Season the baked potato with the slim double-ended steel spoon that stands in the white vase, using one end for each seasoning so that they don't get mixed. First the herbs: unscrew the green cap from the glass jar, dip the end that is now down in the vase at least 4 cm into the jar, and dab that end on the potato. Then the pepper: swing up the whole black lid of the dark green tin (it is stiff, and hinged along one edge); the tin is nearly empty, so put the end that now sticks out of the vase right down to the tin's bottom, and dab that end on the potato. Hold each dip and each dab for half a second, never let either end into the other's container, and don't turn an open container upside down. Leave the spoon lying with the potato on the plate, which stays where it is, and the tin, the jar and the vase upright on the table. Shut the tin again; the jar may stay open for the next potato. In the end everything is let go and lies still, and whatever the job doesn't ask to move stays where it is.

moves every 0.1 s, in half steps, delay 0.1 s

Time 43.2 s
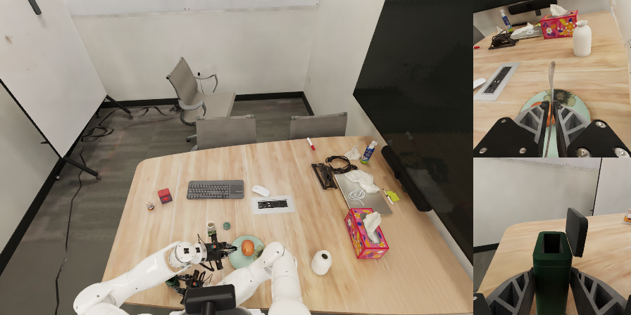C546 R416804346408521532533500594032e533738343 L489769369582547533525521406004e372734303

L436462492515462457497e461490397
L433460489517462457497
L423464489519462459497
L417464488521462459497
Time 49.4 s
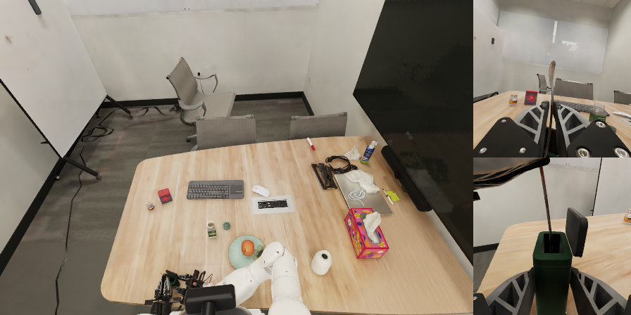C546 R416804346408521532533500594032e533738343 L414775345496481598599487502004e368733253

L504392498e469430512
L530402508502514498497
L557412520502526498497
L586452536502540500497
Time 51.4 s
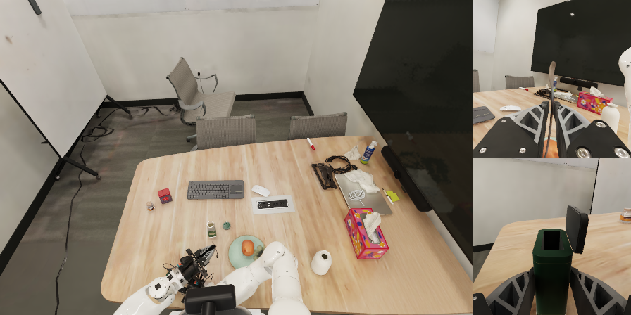C546 R417804348408521533534499594032e533738343 L468758367578488562560488421004e368741271

R494496494 L502496498
R494496494 L502496498
R494498494 L500482500
R496498494 L498470500
R498498496 L498440502
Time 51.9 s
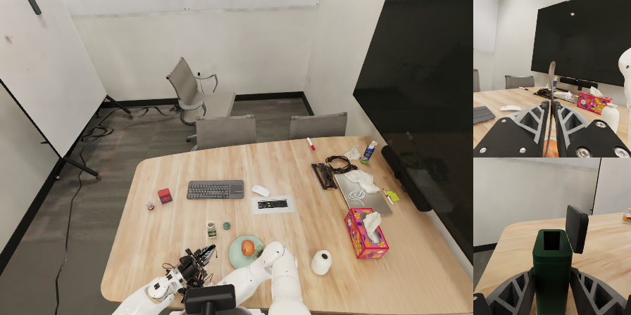C546 R417804347408521532533499594032e533738343 L468757367578488562560488421004e368740271

L500418506502502500497
L545442523504524502497
L585482540504542502497
L597508555502544502497
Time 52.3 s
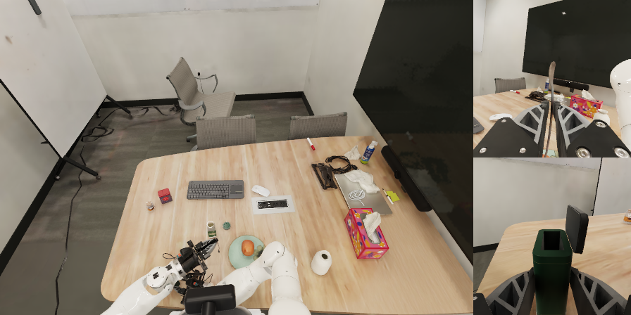C546 R416804346408521532533500594032e533738343 L474747369585489551550488414004e369741277

L596518559502544502497
L596522559504544502497
L596526561502544504497
L579540551502536506497
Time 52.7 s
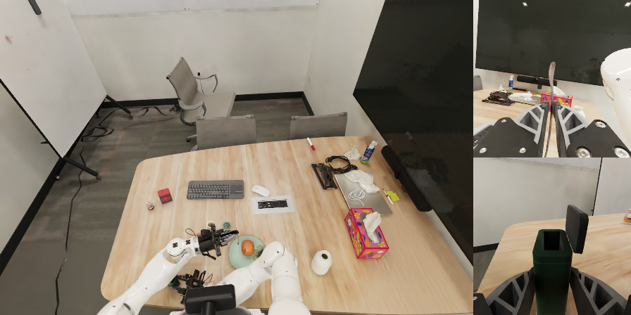C546 R416804346408521532533500594032e533738343 L496750379598488519518489402004e387753300

L559550546502528504497e596500585
L530564528500514504497e567506541
L507564517
L496550506
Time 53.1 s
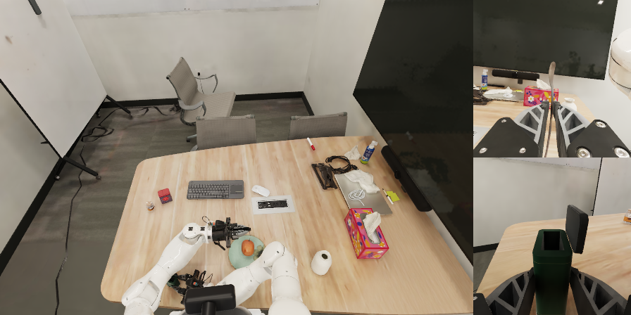C546 R416804346408521532533500594032e533738343 L507760385600490502501490400004e403754316

L500530502
L500512502
L500504500
hold
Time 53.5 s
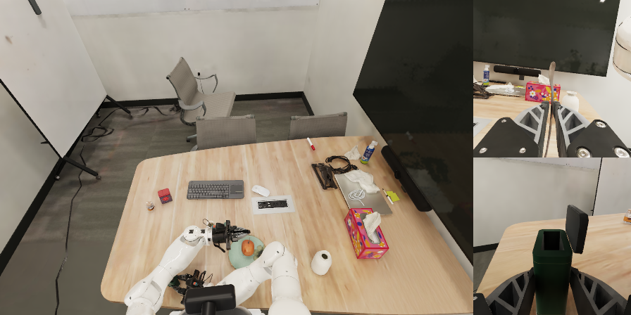C546 R416804346408521532533500594032e533738343 L507765386600491502501490401004e405755316

hold
L498506498
L496510498
L494510498
L496512498
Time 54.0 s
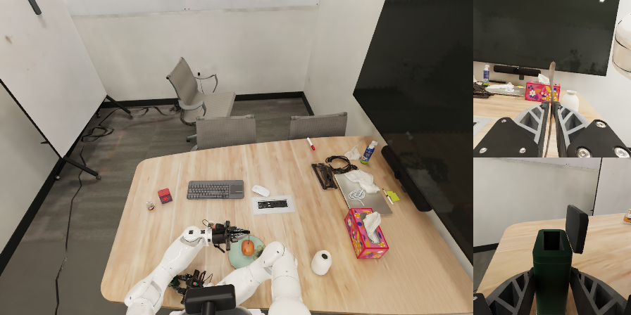C546 R416804346408521532533500594032e533738343 L506766386600491502501490401004e405755316

L496514500
L498514500
L500510500
L500510498
